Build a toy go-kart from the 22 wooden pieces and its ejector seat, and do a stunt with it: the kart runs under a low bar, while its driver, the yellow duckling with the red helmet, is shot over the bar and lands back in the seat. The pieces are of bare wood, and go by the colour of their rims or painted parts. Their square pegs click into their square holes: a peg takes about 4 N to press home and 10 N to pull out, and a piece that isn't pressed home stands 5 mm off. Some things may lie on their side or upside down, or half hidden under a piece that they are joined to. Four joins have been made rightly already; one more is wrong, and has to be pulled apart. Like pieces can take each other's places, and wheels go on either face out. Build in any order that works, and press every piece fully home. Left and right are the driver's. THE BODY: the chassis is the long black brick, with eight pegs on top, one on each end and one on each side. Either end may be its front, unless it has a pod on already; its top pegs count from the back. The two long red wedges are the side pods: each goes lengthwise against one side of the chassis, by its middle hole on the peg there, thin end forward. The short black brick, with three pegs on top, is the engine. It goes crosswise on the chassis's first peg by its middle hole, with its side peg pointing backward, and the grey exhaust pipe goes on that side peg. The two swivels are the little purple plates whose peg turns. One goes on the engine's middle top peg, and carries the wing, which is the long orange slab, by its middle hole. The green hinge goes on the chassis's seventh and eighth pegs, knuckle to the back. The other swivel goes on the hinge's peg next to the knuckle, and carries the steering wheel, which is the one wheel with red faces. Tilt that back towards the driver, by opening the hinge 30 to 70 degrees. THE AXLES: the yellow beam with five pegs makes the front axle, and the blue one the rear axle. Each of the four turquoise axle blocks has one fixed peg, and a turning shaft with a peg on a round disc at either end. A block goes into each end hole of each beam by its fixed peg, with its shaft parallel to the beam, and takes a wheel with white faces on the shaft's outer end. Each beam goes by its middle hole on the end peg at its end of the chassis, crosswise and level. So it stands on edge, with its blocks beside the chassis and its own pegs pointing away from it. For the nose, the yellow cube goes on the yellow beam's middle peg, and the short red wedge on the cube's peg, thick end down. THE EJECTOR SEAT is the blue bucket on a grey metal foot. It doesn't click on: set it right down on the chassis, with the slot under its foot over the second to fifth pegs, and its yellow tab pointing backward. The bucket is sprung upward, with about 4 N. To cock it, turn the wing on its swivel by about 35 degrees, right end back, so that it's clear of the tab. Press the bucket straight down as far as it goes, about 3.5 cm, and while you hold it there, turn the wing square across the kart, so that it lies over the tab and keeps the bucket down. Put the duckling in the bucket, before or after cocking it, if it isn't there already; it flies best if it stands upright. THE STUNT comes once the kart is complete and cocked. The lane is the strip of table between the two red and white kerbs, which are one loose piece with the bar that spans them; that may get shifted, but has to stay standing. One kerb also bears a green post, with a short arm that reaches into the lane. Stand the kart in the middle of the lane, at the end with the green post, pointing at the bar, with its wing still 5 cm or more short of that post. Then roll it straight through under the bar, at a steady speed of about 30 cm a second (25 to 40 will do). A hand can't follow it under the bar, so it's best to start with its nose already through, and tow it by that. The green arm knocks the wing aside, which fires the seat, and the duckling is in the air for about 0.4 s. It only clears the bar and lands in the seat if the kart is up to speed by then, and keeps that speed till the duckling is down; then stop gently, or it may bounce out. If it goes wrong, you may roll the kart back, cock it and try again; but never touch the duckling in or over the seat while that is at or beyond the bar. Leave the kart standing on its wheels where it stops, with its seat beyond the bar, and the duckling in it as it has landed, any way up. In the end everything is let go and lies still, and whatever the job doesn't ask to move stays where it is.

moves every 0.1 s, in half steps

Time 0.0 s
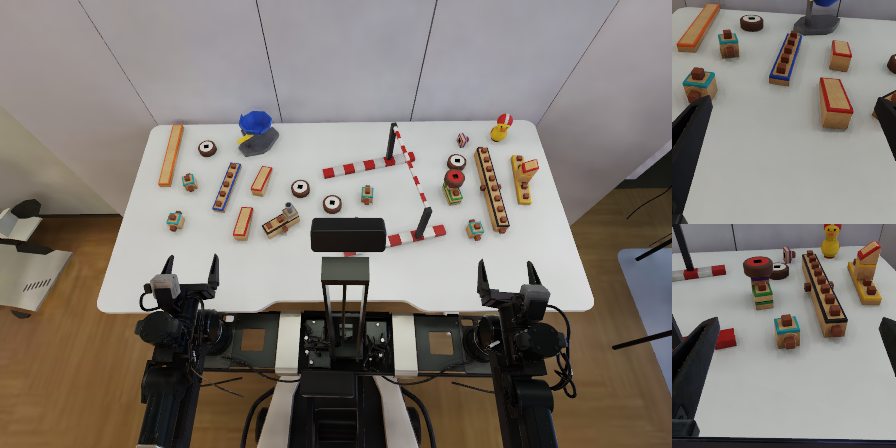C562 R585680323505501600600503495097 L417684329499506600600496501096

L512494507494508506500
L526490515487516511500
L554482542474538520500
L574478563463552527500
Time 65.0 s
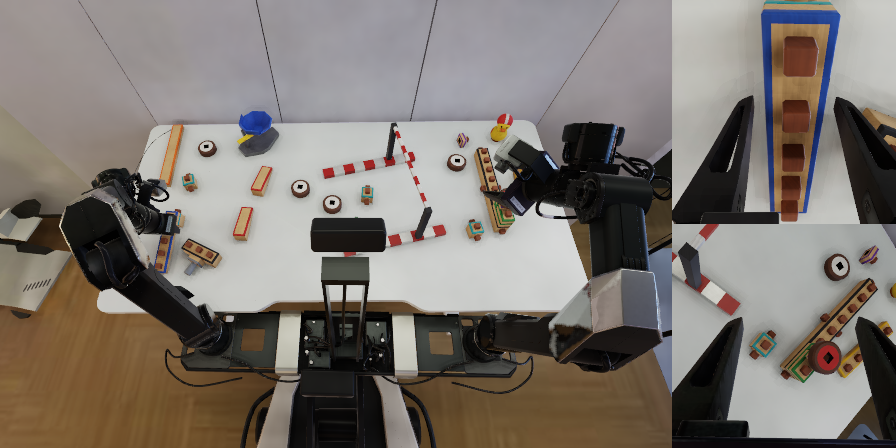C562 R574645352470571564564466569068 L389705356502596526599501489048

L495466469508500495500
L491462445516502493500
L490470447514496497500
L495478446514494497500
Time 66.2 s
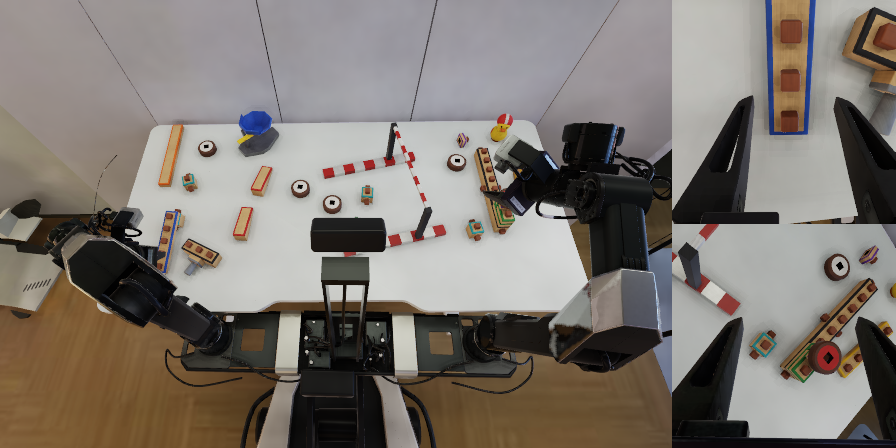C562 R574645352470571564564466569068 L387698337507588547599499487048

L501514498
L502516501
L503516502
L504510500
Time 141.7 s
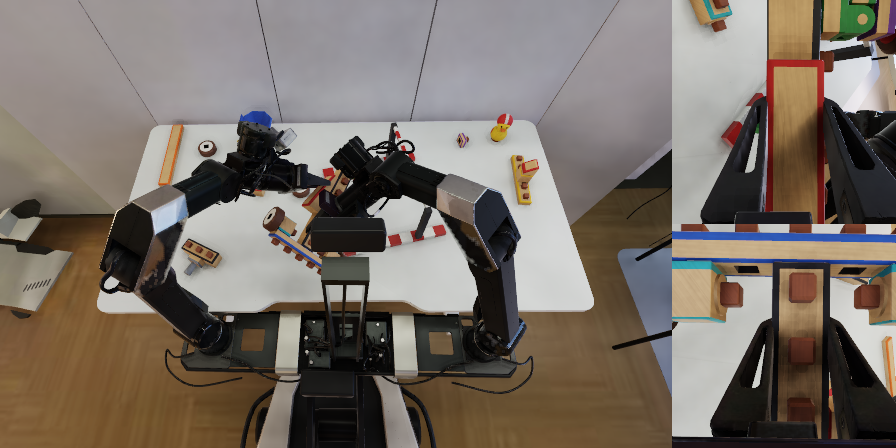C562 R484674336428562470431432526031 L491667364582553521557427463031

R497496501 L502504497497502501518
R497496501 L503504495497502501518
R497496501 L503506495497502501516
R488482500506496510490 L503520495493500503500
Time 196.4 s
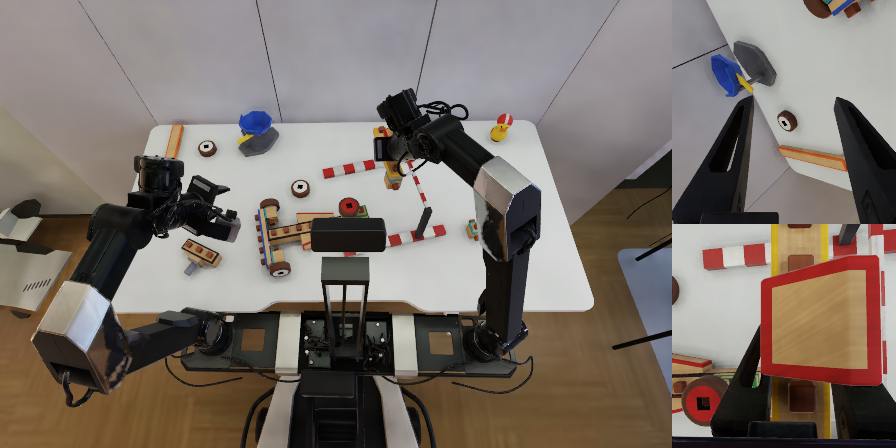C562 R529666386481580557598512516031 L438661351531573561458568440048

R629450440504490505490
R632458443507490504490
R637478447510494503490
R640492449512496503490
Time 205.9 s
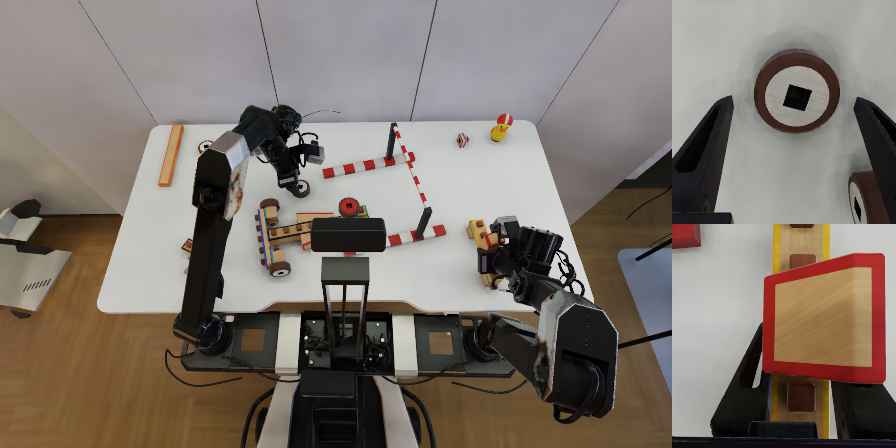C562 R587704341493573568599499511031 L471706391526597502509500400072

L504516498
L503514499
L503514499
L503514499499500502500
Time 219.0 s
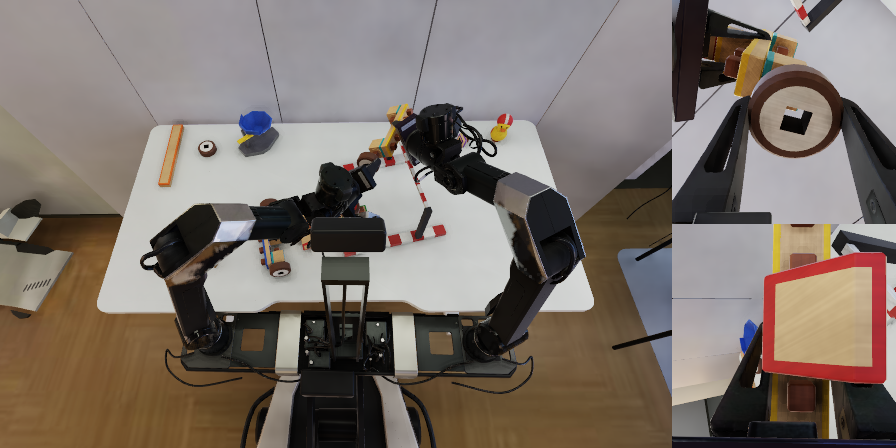C562 R532661399466545583543586471031 L516662374553527580433572521051

L486492503
L486494503
L481494505
L480494507502500501490
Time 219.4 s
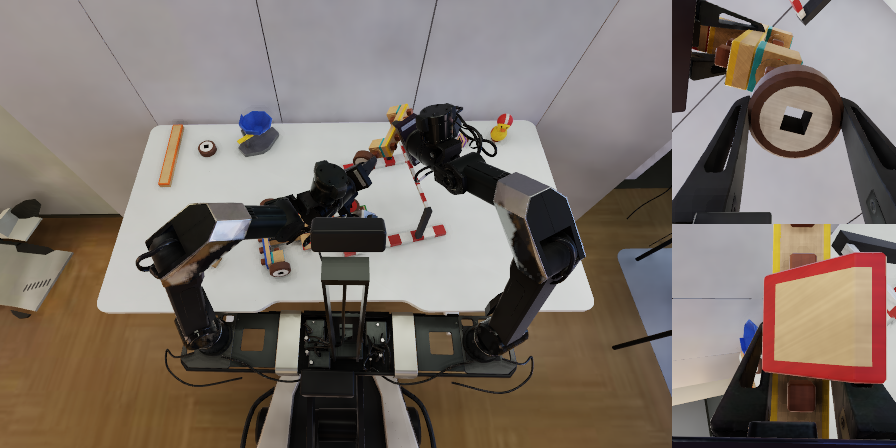C562 R532661399466545583543586471031 L513662375553527580433571521051

L483492506
L489492503
L493494500
L497498498
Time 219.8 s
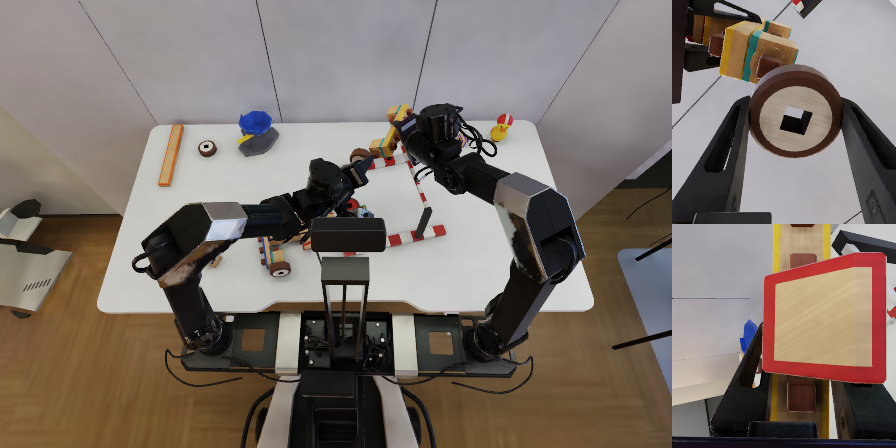C562 R532661399466545583543586471031 L512661376553526580433571521051

hold
L498498499
L498496499
L498496499
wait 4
L511504497
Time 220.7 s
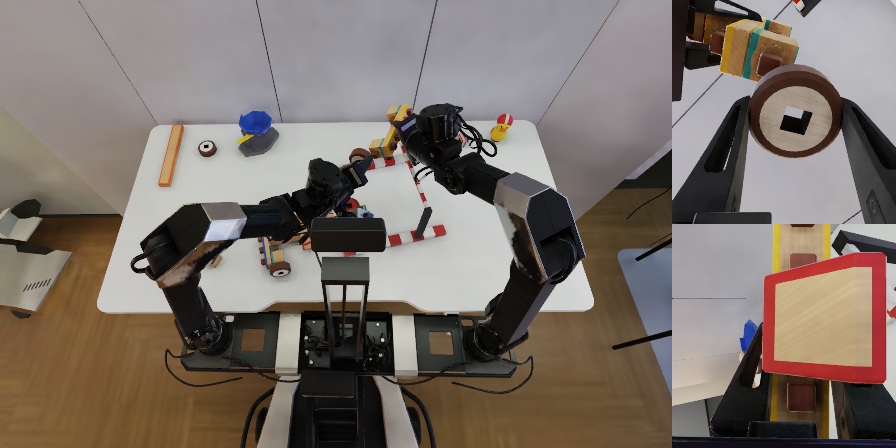C562 R532661399466545583543586471031 L512661376553526580433571521051

L522504494498500499490
L525506494497500498490
L525506494
L521508496498500499490
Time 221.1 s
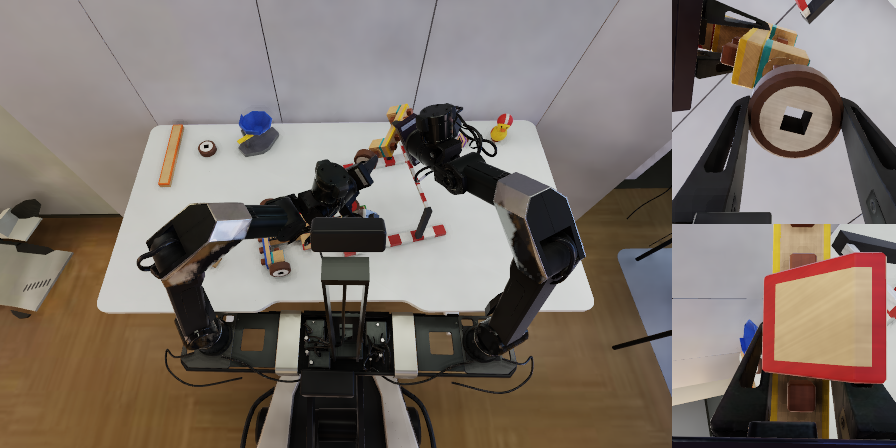C562 R532661399466545583543586471031 L515661375553526581434572521051

L521508496
L521508496497500498490
L515504498
L510504503
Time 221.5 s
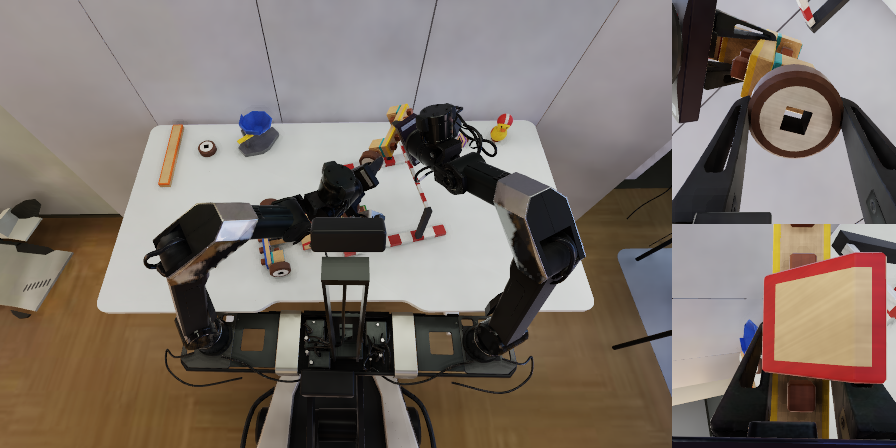C562 R532661399466545583543586471031 L517661374554526580435573520051

L505504508
L503504507
L502504504
L502504504
L502504504
L502502504
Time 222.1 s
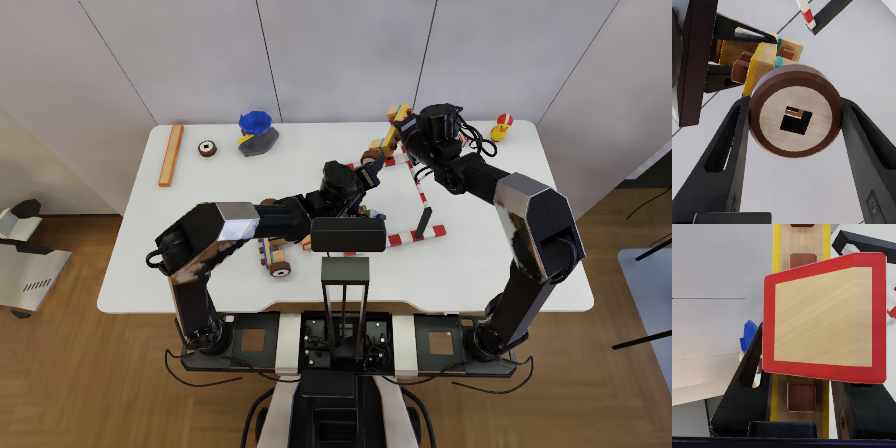C562 R532661399466545583543586471031 L518662375554526580435573520051

L501502503
hold
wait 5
L504500505
L506500510
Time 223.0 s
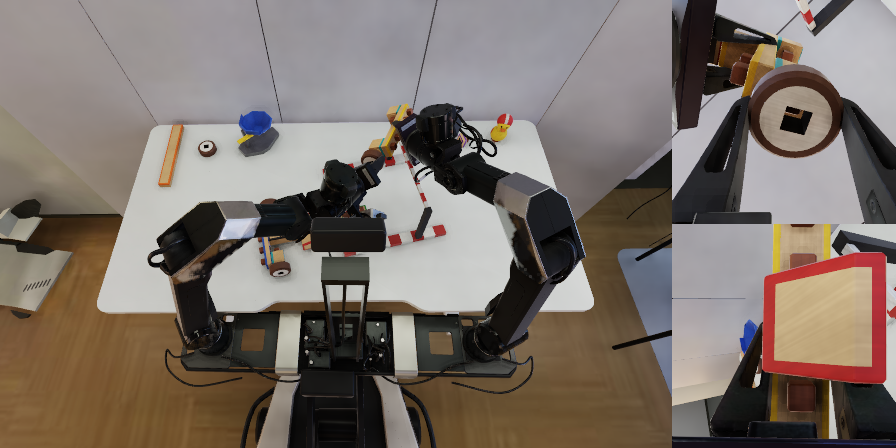C562 R532661399466545583543586471031 L518662376554526580435573520051

L506502510
L504502509
L502502508
L502502508
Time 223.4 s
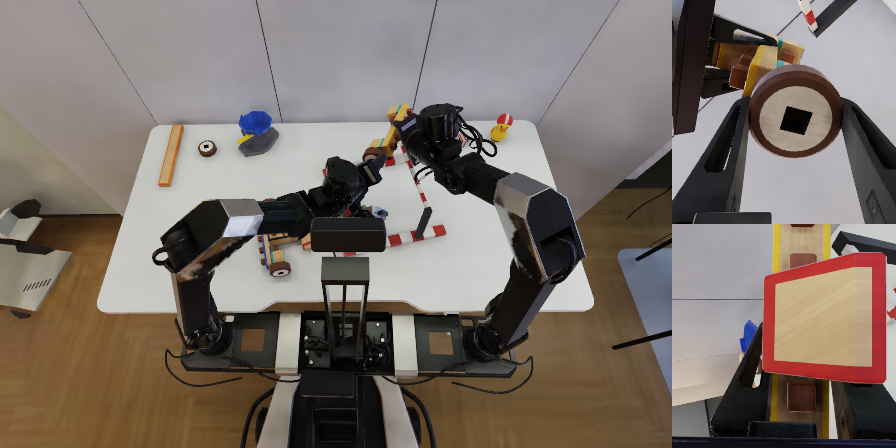C562 R532661399467545583543586471031 L519662377554526580435573520051

L502502508
L501502505
L500502504
R497502498 L498502503
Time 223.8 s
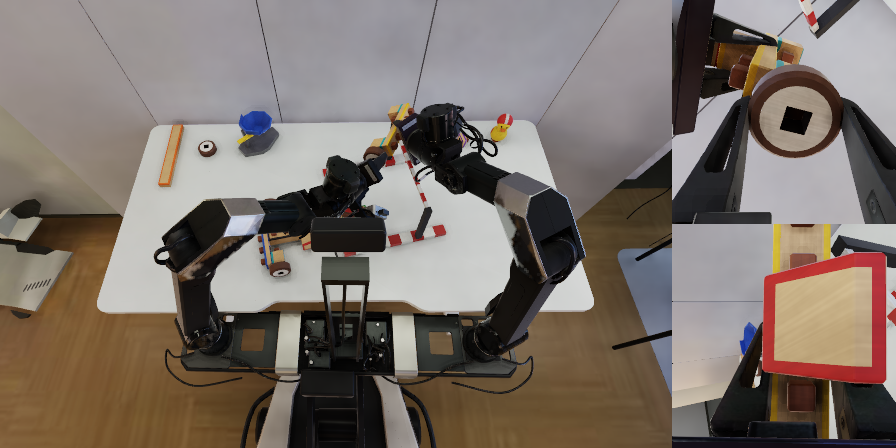C562 R533661400467544583543586471031 L520662378554527580435573520051

L498502503
L498502503
L498502503
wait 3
R491500495500496500490 L499502506
R485500491499494502490 L496502511502496501490
R484500488499494502490 L497502512
R482500487497492501490 L496502514
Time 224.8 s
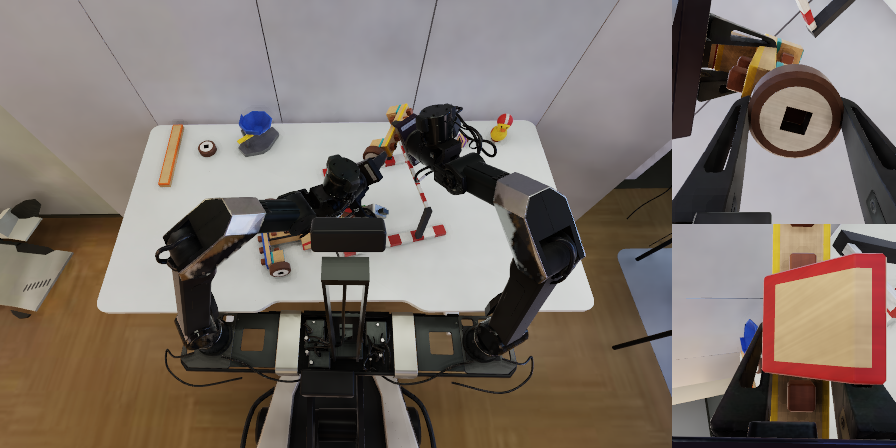C562 R532661399466544583543586472031 L519662378554527580434573520051

R475500480497490501490 L494502518500496500490
R475502480496490502490 L494502518
R471500478496488502490 L492502521502498501490
R468500476496486502490 L491502523503500502490
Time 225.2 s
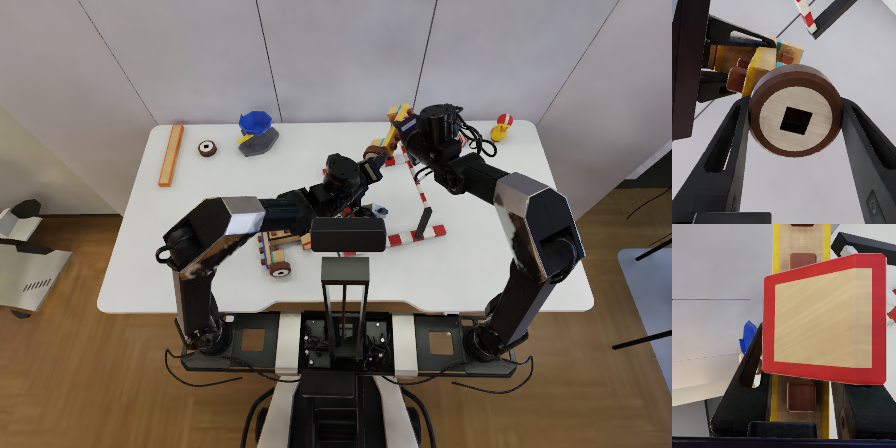C562 R532661399467545583543586471031 L520662379555527579434572521051

R466500475496486502490 L493502524499492497490
R466500475496486502490 L495500520494484494490
R466498475496486502490 L495502520500484496490
R464498474498484503490 L495502520508490495490
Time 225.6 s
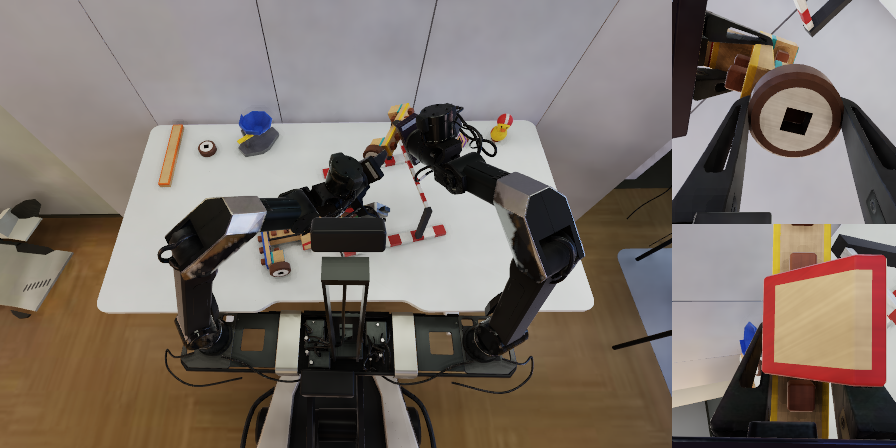C562 R532661400467544583543586472031 L520662379552527581434573517051

R464500474496484502490 L494502522510496499490
R465502472496484502490 L492504521507500504490
R465502472496486502490 L493502519501500503490
R466500475496486502490 L491498518495496497490
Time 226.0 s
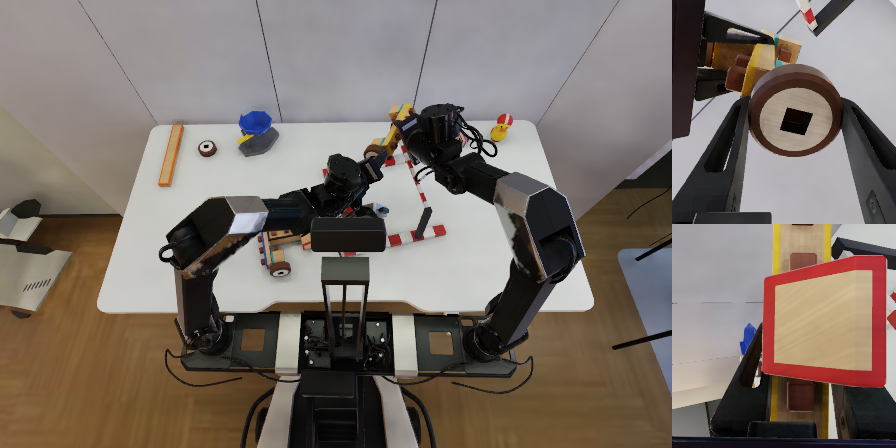C562 R533661400467544584543586471031 L520663380553526580434572520051

R473498479497488501490 L495496513498496496490
R477496484499490502490 L497496510
R482496487499494502490 L499496506501498498490
R487496490 L500494504
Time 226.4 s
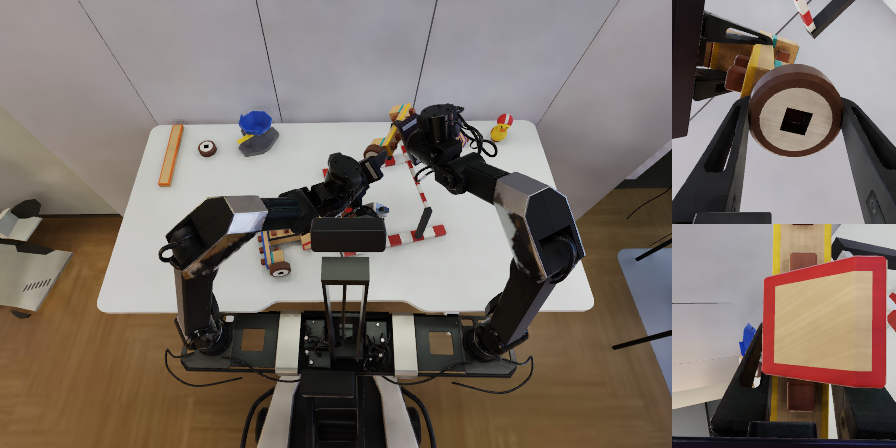C562 R533662400468544584543586471031 L520663380553527580434572519051

R491496492500496500490 L501494503
R495496497500498500490 L503494499501500498490
R500496500500500500490 L502494497
R503496502502502501490 L504494493501502498490
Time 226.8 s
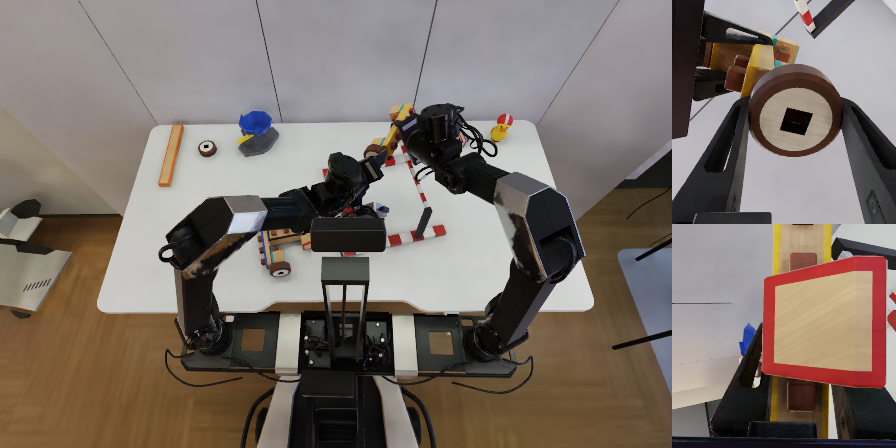C562 R533661400468544583543586471031 L520663380553527580434572519051

R503496502 L504494493
R503496502 L503494495
R503496502 L504496493
R502498501 L503496495
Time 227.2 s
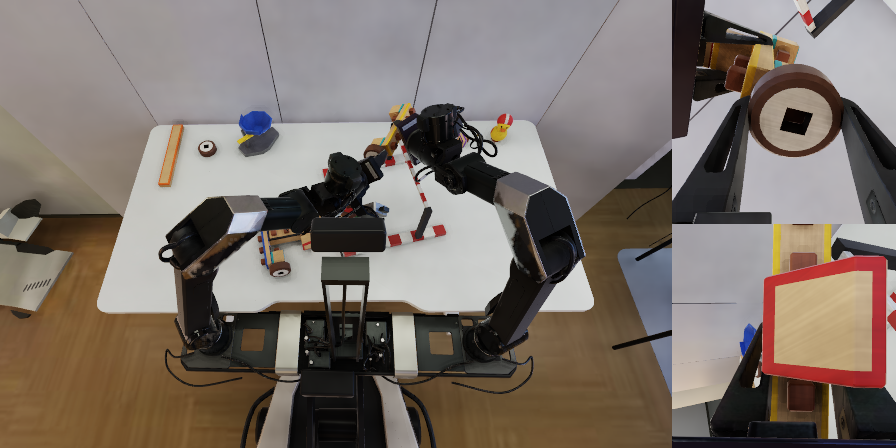C562 R533661400467544584543586471031 L520663380553527580434572519051

R502498501 L505494496
R503496502 L503496495
R502498501 L502496497
R502498501
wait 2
R507498504501504498490 L503498495499500497490
R512498507 L504498493
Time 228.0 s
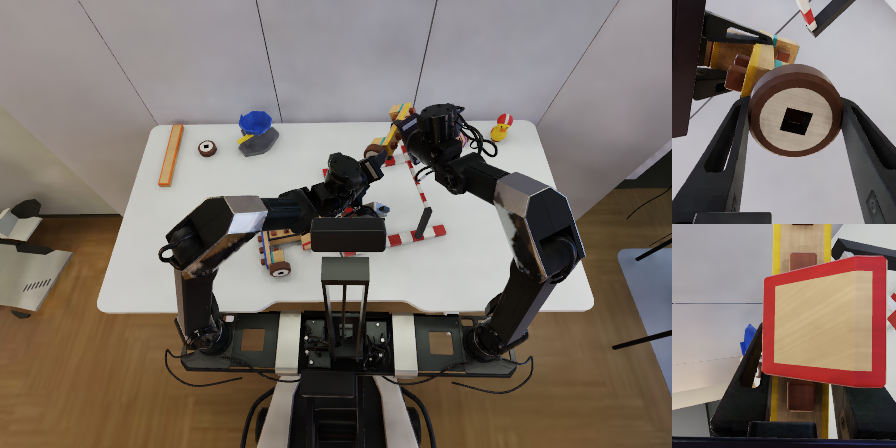C562 R533661400468544584543586471031 L520662380553527580434573519051

R517498510501506498490 L505500491499500497490
R515500509501506498490 L505502491
R514500508501506498490 L505502491501504498490
R514502508 L504502493501506498490
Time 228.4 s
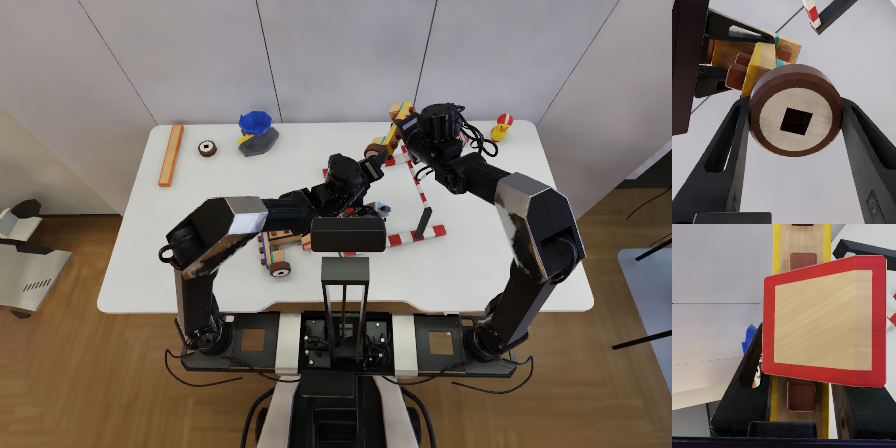C562 R533661400468544584543586472031 L520662379553525581436574519051

R514502508 L504504493501508503490
R513502510 L502504492499508509490
R511502509 L502502492497504505490
R511500509 L502502492495500501490
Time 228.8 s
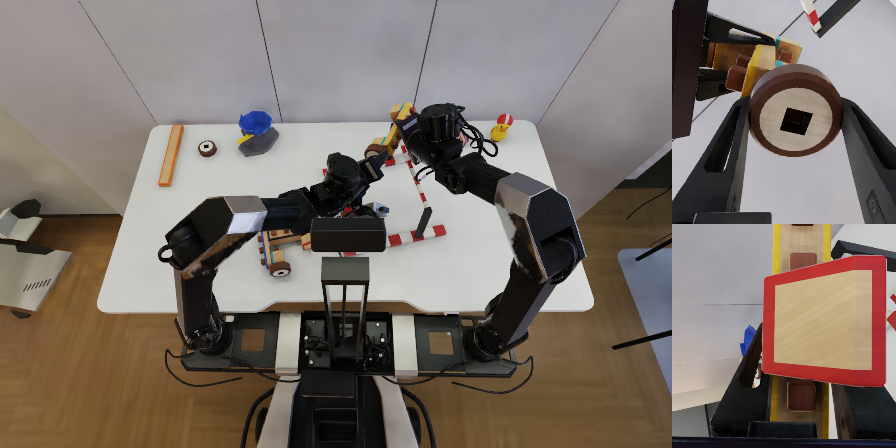C562 R533661400468544584543586471031 L520662379554526580435573521051

R509500508 L502502492
R510500506 L502502492
R510502506 L503504490
R510502506 L503504490
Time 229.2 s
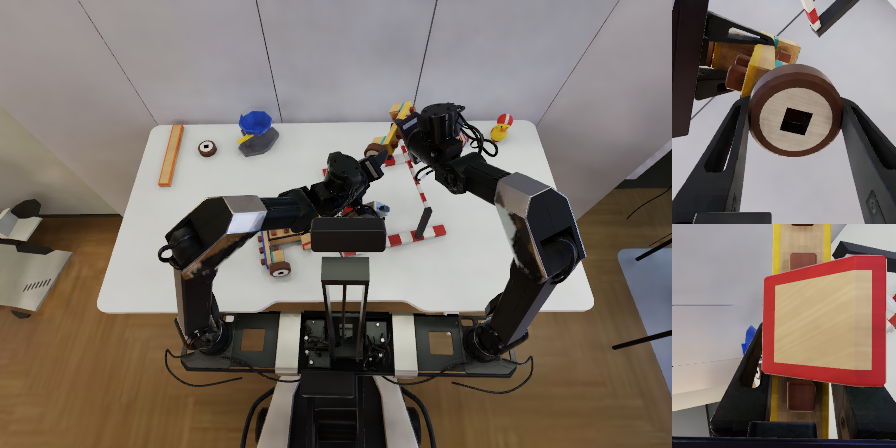C562 R533660400468544584543586472031 L520662380554526580435573520051

R510502506 L503504490
R510502506 L503504490
R510502506 L503504490
R510502506 L503504490
R505502503500502500490 L501504494
R500504500500500500490 L499504497499500502490
R495504497497498501490 L500504500
R490504494497496501490 L499504502
R489504491497494501490 L498504503500498500490
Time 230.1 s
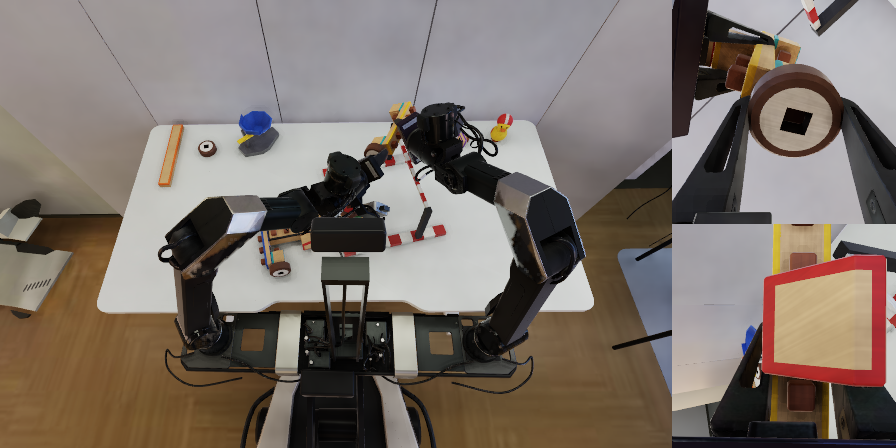C562 R533660400468544584543586472031 L520661380554526580435573520051

R489504491 L498504503500498500518
R490506494 L499506502499500502518
R492508493 L499504502499500502516
R492506493 L497506501
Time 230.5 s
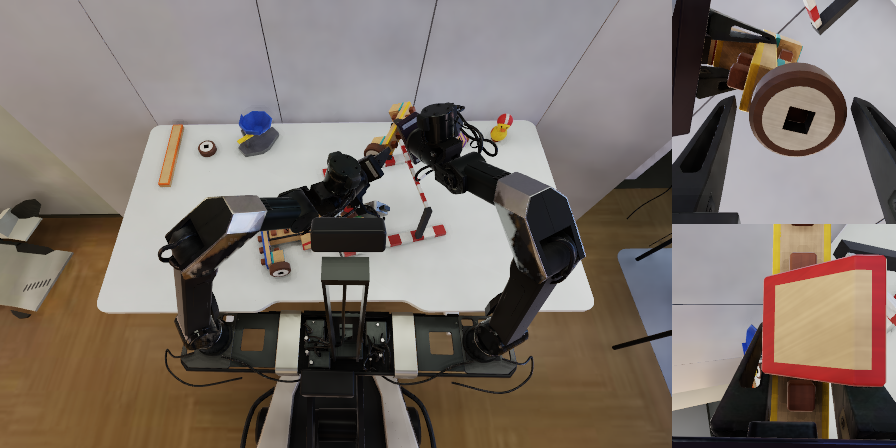C562 R533660400468544584542586472031 L520661380554526580435573520068

R492506493 L497506501
R492504493 L497504501
R496504495
R498502496
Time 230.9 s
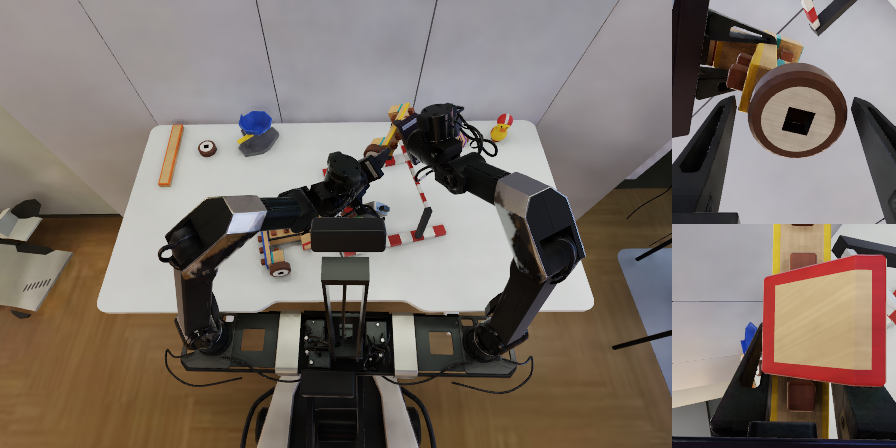C562 R533661400467544583543586471031 L520662380554526580435573520068

R497502498
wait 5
L490496485
L481490470
L443496475489494491500
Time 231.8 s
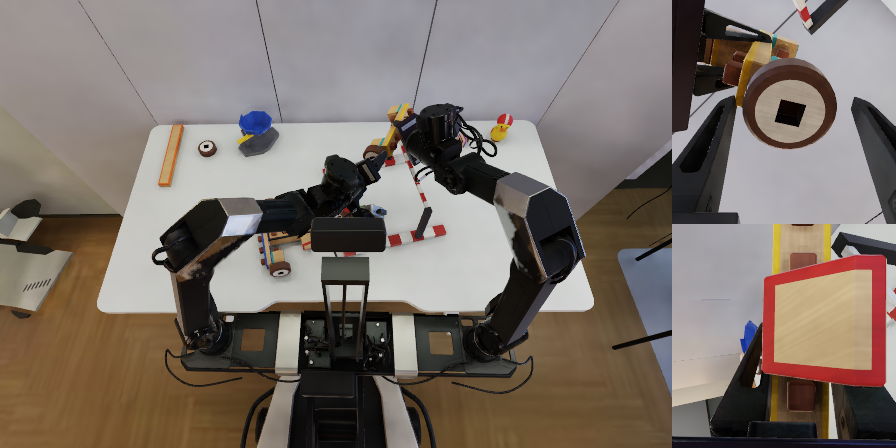C562 R532661399467544583543586471031 L517662377553528580435574518068

L410500486479488480500
L382520525469480474500
L371532556463474469500
L365542573459468466500
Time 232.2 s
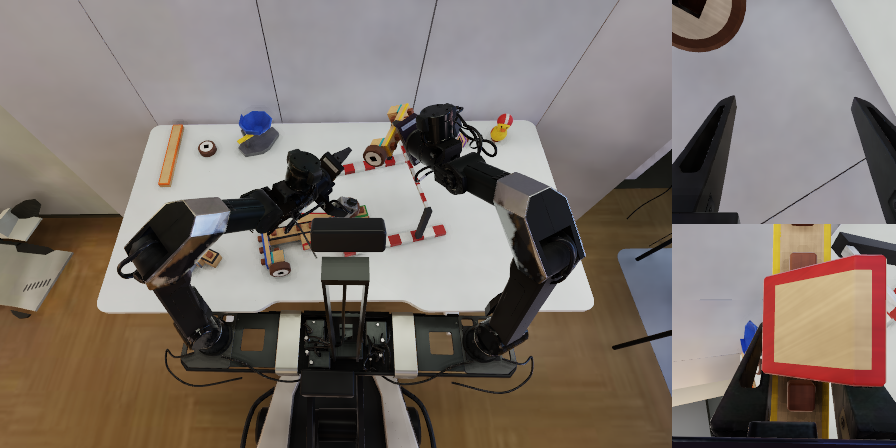C562 R532661399467544583543586471031 L497667382550536579451586491068

L366548572459468466500
L367546570460466465500
L364546568460466462500
L363548565461464460500
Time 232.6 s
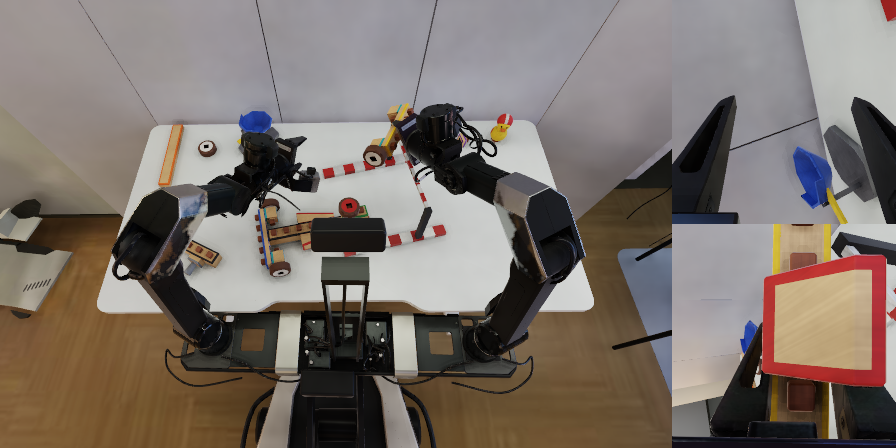C562 R532661399467544583543586471031 L476674393546545577476589462068

L360550563461462460500
L361554557460462458500
L359552556461460456500
L358550555463460452500
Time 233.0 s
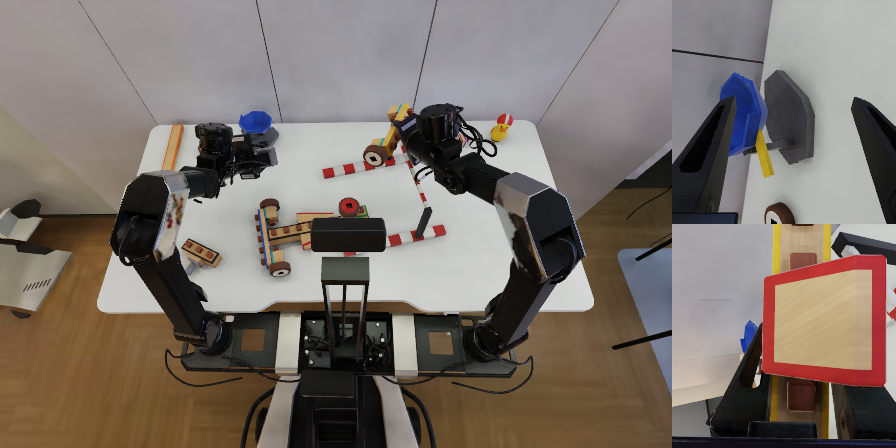C562 R532661399467544583543586471031 L448684405543553573520574435068

L357550552464458451500
L355550548465458449500
L355550544466458447500
L352550542468456444500
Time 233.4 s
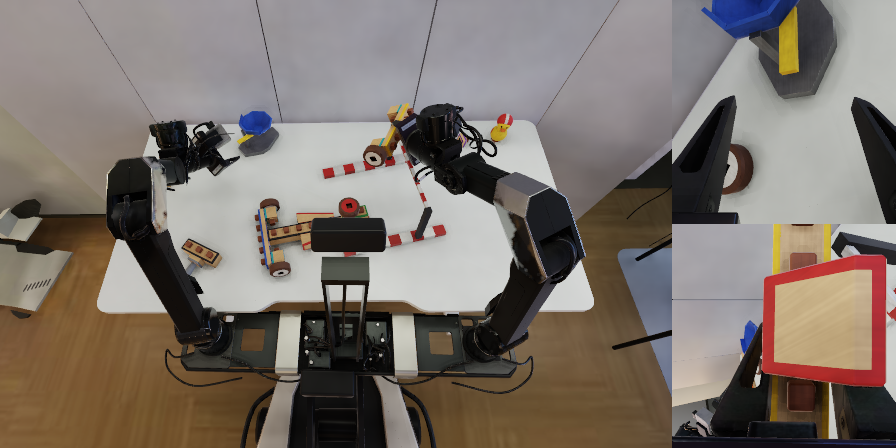C562 R532661399467544583543586471031 L422692414543554572561541433068

L351552539469456442500
L360554535473458444500
L368556533476460446500
L425556528486478468500
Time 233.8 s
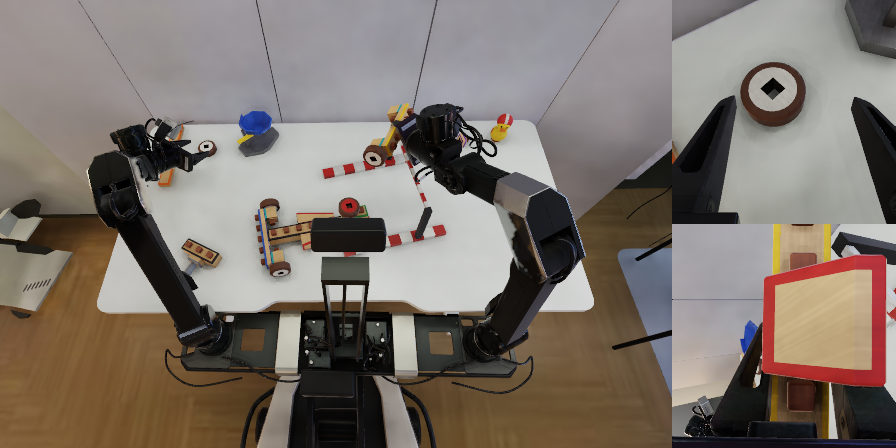C562 R532661399467544583543586471031 L397700420543550575586503449068

L473552526494492490500
L507532516
L507512509
hold
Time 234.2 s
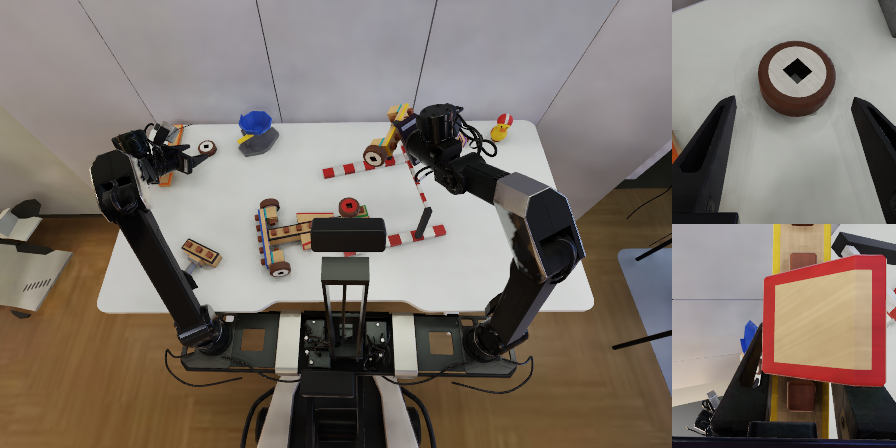C562 R532661399467544583543586471031 L396706422544550575587499450068

hold
hold
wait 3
L502492497499492502500
L503484490499484502500
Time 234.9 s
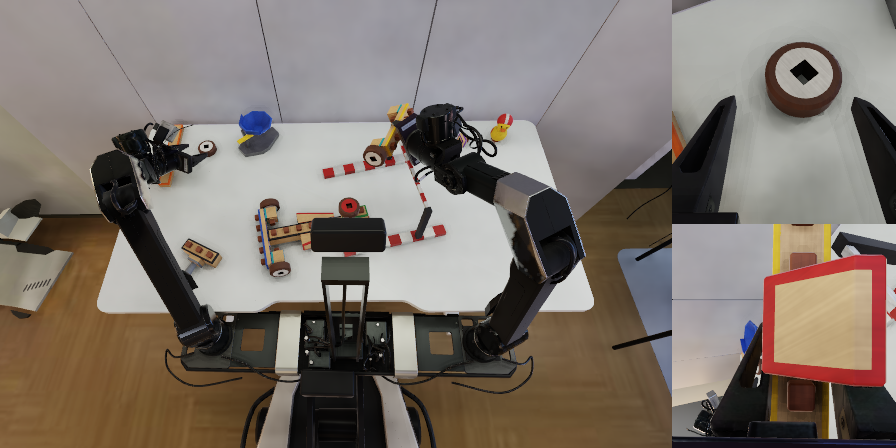C562 R532661399467544583543586471031 L395705422540551577589499454068

L513480482500474500500
L514478480502468501500
L517490487502482501500
L514500497
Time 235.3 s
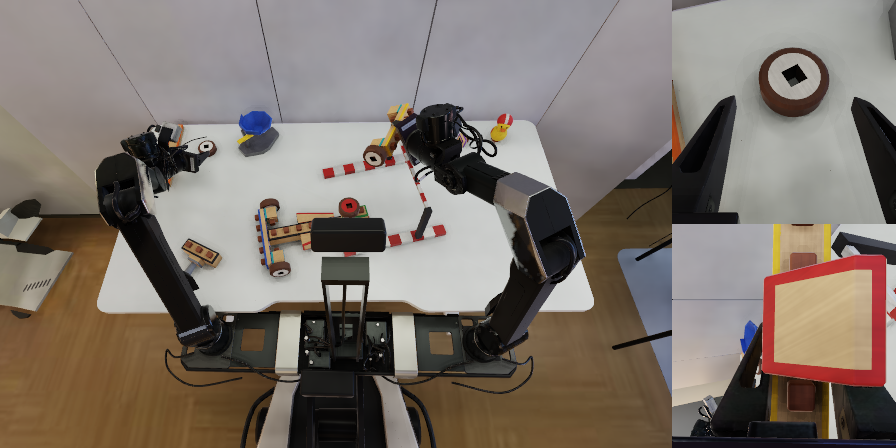C562 R532661399467544583543586471031 L397702420527550582595500469068

L504512505
L504518505
L503518502
L502512501
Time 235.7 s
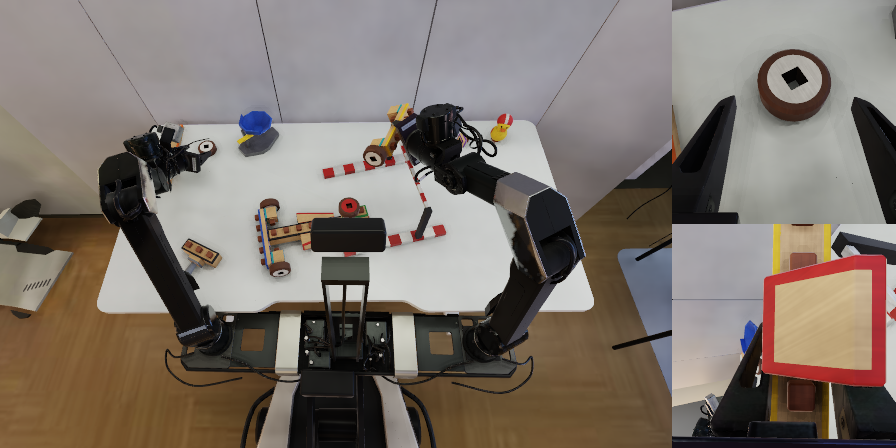C562 R532661399467544583543586471031 L397704421527550582595500469068

L501508498
L501506498
L501504498
L501504498
L501504498
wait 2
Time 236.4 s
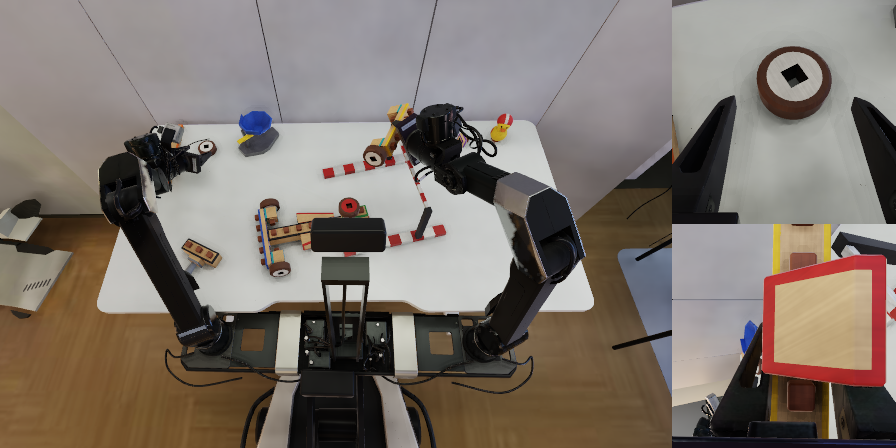C562 R532661399467544583543586471031 L398704421527550582595500469068

hold
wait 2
L506510513
L509518524
L511522528
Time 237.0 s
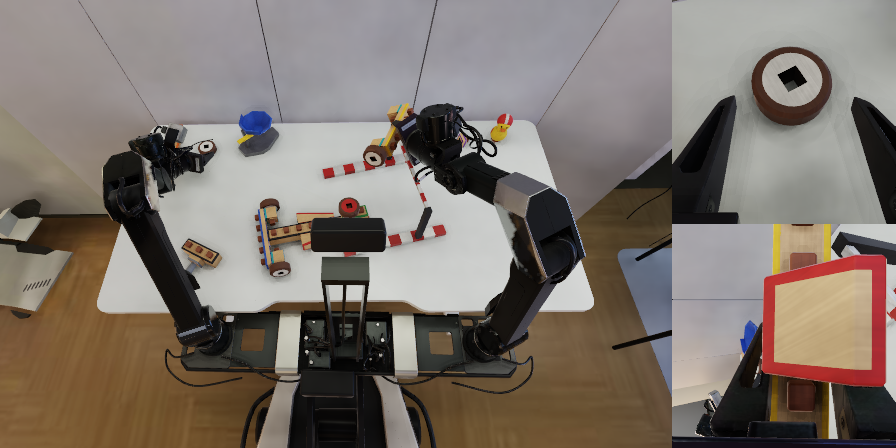C562 R532661399467544583543586471031 L399706423527551582595499469068

L506512517
L504506516
L503504518
L505504519
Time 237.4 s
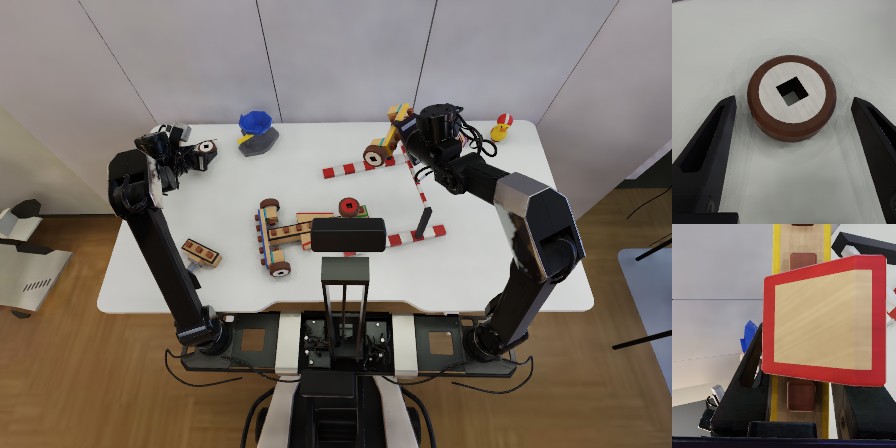C562 R532661399467544583543586471031 L400709426527551582595499469068

L504506516
L502504515
L502504515
L502504515
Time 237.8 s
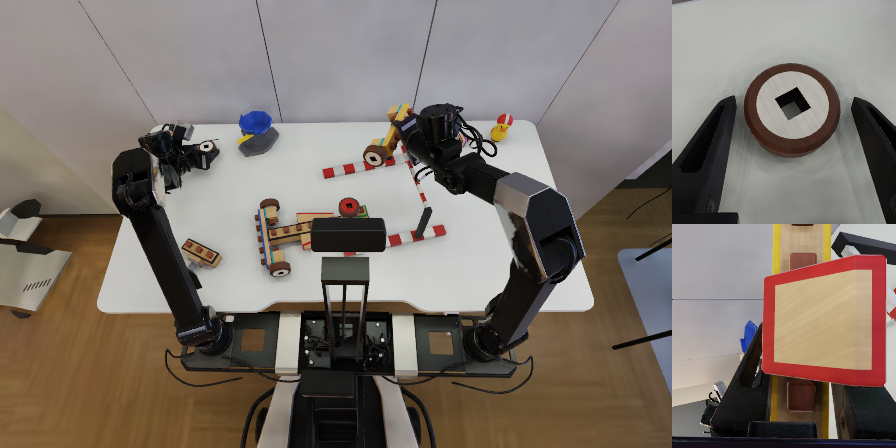C562 R532661399467544583543586471031 L401710428527551582595499469068

L501502510502500501460
L499498506502500501460
L498496503502500501460
L498496503502500501460
